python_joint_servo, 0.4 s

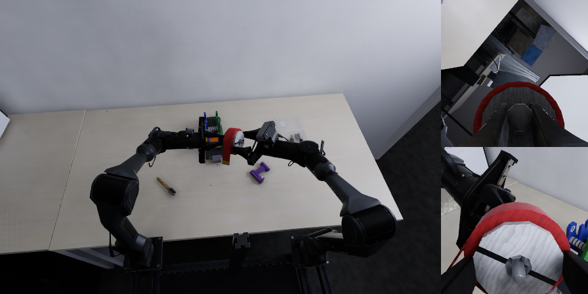R joints 16 79 -49 87 45 -96, 299 -54 295, 42 85 -32, 86 -48 -14, 71. L joints -14 100 -61 -92 64 -12, 329 13 271, 16 -96 -21, 69 -4 72, 19. Camera -173 20 1005, 54 0 -84, -2 -100 -1
right.servo_j([0.279, 1.371, -0.857, 1.521, 0.778, -1.672])
right.gripper.move(0.071)
left.servo_j([-0.246, 1.737, -1.067, -1.613, 1.121, -0.211])
left.gripper.move(0.019)

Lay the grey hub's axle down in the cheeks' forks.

right.servo_j([0.279, 1.373, -0.860, 1.513, 0.775, -1.669])
right.gripper.move(0.086)
left.servo_j([-0.246, 1.742, -1.071, -1.613, 1.135, -0.211])
left.gripper.move(0.000)
